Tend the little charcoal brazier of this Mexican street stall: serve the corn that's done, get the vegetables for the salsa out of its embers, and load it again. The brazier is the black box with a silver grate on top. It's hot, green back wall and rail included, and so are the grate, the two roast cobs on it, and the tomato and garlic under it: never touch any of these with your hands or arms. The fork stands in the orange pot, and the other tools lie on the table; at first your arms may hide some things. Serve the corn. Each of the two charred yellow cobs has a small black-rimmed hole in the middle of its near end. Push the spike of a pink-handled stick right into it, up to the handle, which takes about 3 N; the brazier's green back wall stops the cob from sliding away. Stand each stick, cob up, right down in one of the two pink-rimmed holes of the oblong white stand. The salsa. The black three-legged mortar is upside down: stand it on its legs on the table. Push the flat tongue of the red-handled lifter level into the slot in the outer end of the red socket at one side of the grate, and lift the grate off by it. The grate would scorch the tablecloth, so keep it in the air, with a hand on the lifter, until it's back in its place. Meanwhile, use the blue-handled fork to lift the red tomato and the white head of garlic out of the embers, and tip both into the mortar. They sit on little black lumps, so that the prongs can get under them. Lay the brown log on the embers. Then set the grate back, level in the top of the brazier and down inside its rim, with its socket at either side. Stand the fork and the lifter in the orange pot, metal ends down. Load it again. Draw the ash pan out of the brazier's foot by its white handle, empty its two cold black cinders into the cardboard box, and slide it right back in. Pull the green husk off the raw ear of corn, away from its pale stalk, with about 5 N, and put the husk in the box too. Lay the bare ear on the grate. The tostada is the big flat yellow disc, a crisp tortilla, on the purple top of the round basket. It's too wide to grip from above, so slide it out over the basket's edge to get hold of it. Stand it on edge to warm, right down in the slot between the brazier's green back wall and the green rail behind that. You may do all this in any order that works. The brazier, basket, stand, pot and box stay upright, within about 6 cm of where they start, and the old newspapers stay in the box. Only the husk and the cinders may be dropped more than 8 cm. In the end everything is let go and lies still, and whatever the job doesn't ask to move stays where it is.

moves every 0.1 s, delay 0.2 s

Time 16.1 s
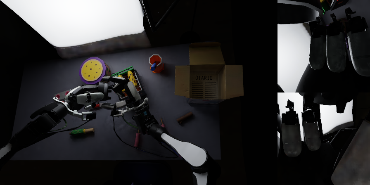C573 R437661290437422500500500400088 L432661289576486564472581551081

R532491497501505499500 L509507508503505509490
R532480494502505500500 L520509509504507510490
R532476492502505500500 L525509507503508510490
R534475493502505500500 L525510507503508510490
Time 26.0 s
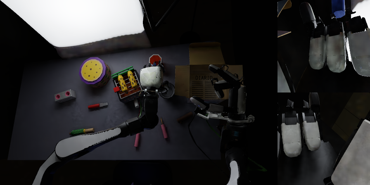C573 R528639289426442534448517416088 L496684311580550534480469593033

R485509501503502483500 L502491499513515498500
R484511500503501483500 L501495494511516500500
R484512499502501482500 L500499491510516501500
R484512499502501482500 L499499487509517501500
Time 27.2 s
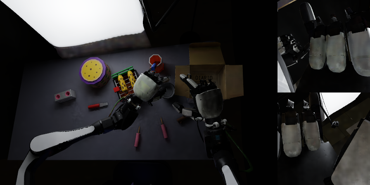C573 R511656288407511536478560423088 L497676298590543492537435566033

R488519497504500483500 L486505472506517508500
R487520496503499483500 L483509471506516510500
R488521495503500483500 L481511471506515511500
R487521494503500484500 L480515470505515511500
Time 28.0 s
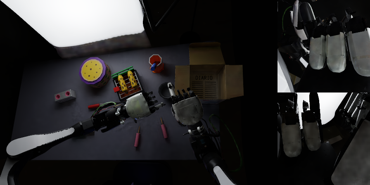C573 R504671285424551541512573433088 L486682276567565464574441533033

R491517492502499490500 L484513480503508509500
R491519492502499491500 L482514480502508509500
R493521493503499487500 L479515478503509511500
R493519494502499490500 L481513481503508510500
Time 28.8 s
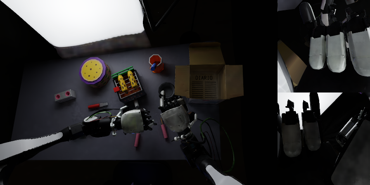C573 R500682281444568548538572442088 L474692259539581456592461510033

R498523502505499487500 L476513478504508511500
R498521502504500490500 L479511481504507510500
R497514500501500496500 L478512483505506510500
R498506499 L478512483505506510500
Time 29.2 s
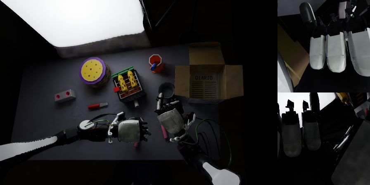C573 R500689281455572552550569448088 L466697251523587457597474498033

R499502500 L478511483504506510500
L487506490503503506500
L489505493504502504500
L488505492503502505500
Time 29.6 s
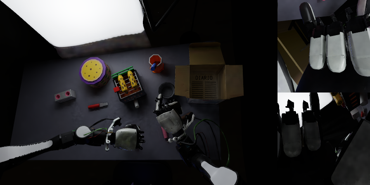C573 R499691281457573552551568448088 L458701245508591460599487490033

L487506491502503505500
L490504494503502504500
L491504495502501504500
L492503495501501503500
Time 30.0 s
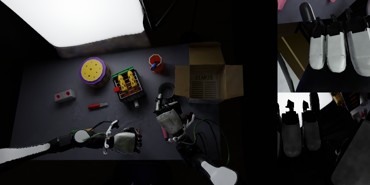C573 R499692281457573553552568448088 L454703242501593463599493487033

L493503496501502502500
L493503496501501503500
L493503495501501503500
L496502496
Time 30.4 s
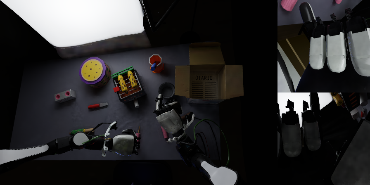C573 R499692281457573553552568448088 L451704241497594465599498485033

L498501498
hold
hold
hold
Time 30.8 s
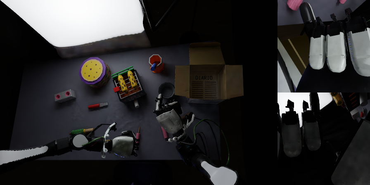C573 R499692281457573553552568448088 L450705240495594466599500484033

L510504499
L521507499
L519505498
L516505498
L514505500
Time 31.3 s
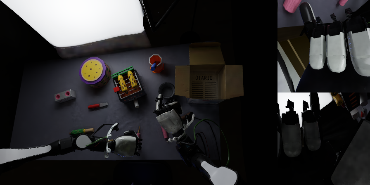C573 R499692281457573553552568448088 L453706240494594466599501485033

L510511502
L506513500
L501513499
L500511500
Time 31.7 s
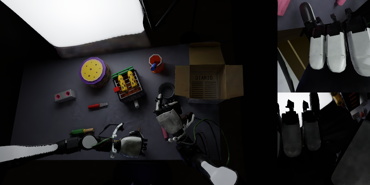C573 R499692281457573553552568448088 L458709240495594467599500484033

L500509500
L500509500
L500508499
L500508499
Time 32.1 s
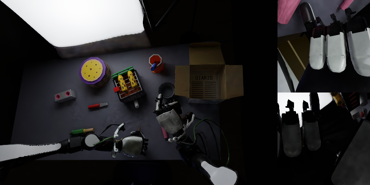C573 R499692281457573553552568448088 L458712240495594467599500484033

L500509499
L500508499
L500507499
L500508499
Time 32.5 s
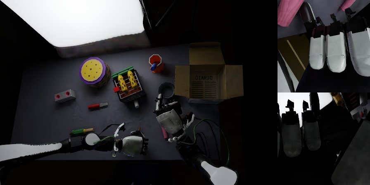C573 R499692281457573553552568448088 L459713240496594465599498484032

L500507499
L500507499
L500508499
L500508499
L499507499
L500507499
L500508499
L500507499
L499507499
L499508499
L500506499501500502469
L500504499501500502469
L500503498501501501480
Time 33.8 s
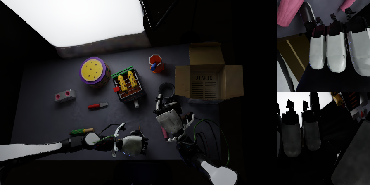C573 R499692281457573553552568448088 L459713240496594465599499485027

L499502499500500500487
L499503499500500500487
L499503499500500501487
L499502499
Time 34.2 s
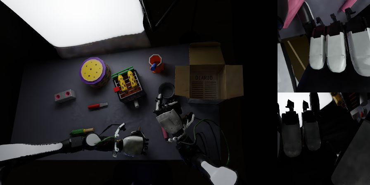C573 R499692281457573553552568448088 L459714240495594466599499484016

L499502499
L499503499
L499502499
L499502499
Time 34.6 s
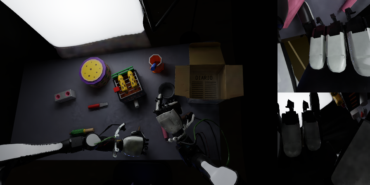C573 R499692281457573553552568448088 L459714240495594467599500484016

L499502499
L499502499
L499502499
L499502499
L499502499
hold
L499489501499499500490
L499476502500498499490
L501475512502493497490
L503478522504488495490
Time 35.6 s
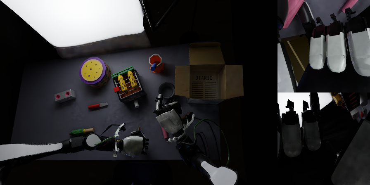C573 R499692281457573553552568448088 L458713239494593465599501486016

L501483526502484496490
L500483525500483496490
L503480527500484497490
L503479527498483498490
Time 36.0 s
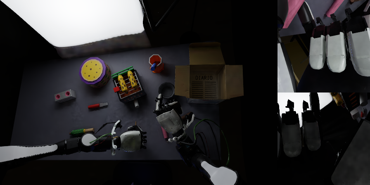C573 R499692281457573553552568448088 L458708245501595468600498499016

L502475531500486499490
L501473532500487499490
L500475536500488500490
L499479537499490501490
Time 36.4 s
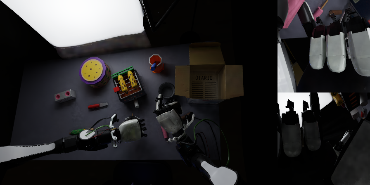C573 R499692281457573553552568448088 L458701256509594468598498521016

L500484530497492500490
L502487523496494498490
L503489521497495498490
L502491519499496498490
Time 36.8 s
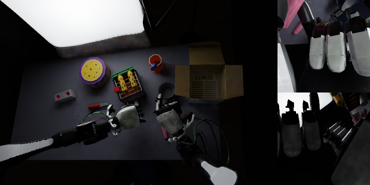C573 R499692281457573553552568448088 L455696268509595469595501532016

L502491517500497498490
L503491512
L502491510
L501492510
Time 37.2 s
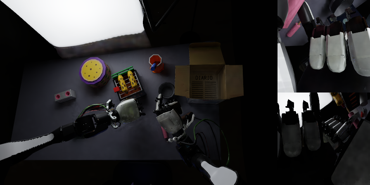C573 R499692281457573553552568448088 L455696274510594467593502536016

L501492511
L501491511
L501491511
L501491509
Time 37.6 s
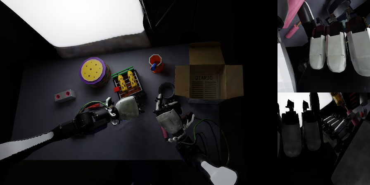C573 R499692281457573553552568448088 L454695276510594468593502536016

L502491507
L503492505
L503492505
L503492505
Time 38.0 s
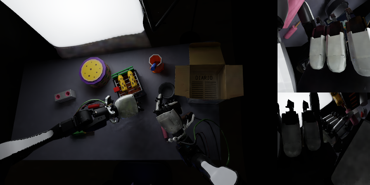C573 R499692281457573553552568448088 L453695278511594467593502537016

L503492504
L502494503
L501496502
L501498501
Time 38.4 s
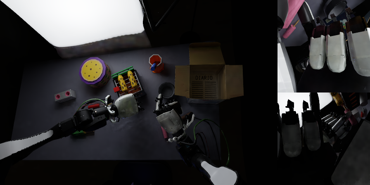C573 R499692281457573553552568448088 L454694278512594467593501537016

hold
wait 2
L500499502
L501498503
L500498504
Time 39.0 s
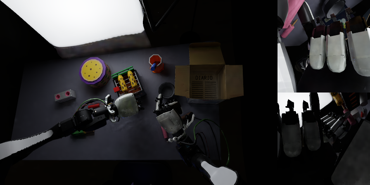C573 R499692281457573553552568448088 L454693279512594468593500537016

L498499505
L498501505
L498501505
L498501506
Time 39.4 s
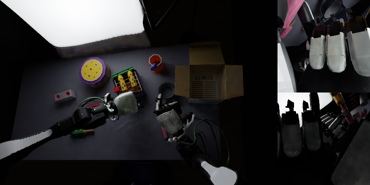C573 R499692281457573553552568448088 L454692281513594469593500537016

L497501507
L497501507
L498500504
hold
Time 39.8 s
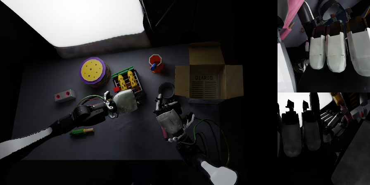C573 R499692281457573553552568448088 L453693283512594469593500537016

hold
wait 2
L499500505
L497500510
L495499514
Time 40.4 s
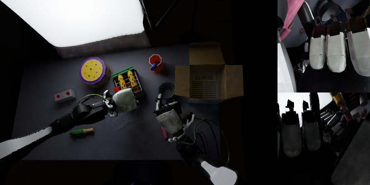C573 R499692281457573553552568448088 L452693284512594468593500537016

L493499516
L495499511
L495500512
L493500515
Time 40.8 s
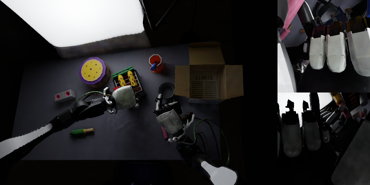C573 R499692281457573553552568448088 L452693287512593466594500535016

L494500513
L493499514503498501490
L492498516504498501490
L492498516505498501490
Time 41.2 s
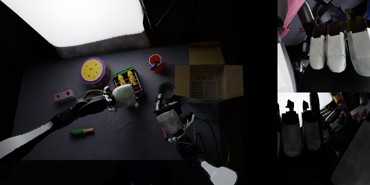C573 R499692281457573553552568448088 L452693287513592463594501535016

L492498516505498501490
L493498515499498499490
L493498513492498497490
L493498512488497496490
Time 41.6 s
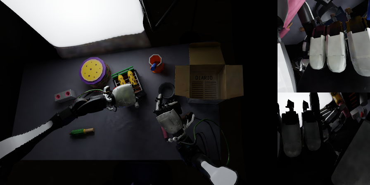C573 R499692281457573553552568448088 L452693287513591461594501534016

L493498511488497495490
L494500509487497495490
L494501508486497496490
L494502507486498496490
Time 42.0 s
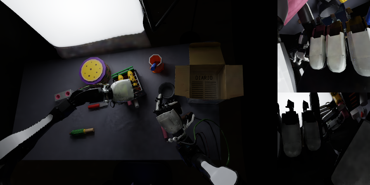C573 R499692281457573553552568448088 L452692288520581445594500534016

L495502506486498495490
L495502506492498497490
L495504506
L495504506
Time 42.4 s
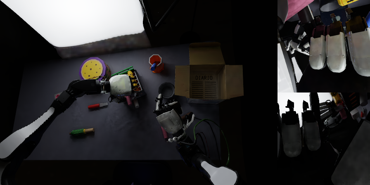C573 R499692281457573553552568448088 L453691288526568431594499535016

L495504506
L494504506501498502490
L495504506501498502490
L495503506
